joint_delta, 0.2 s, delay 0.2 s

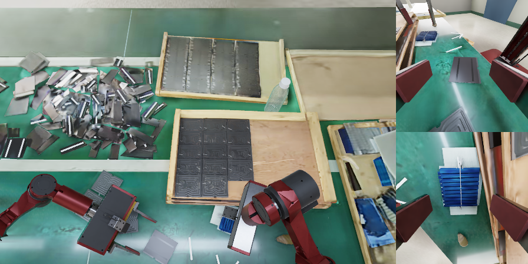R joints 142 -100 -113 -63 14 112 -42, 475 -101 63, 3 1 -100, 94 -33 2, 80. L joints -122 -71 145 -54 74 -76 -69, 434 167 60, -37 -81 -46, -91 42 0, 84. Camera 404 8 804, 42 1 -91, 1 -100 -1

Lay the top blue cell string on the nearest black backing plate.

R511490497530501495493499 L493486505524504487516499
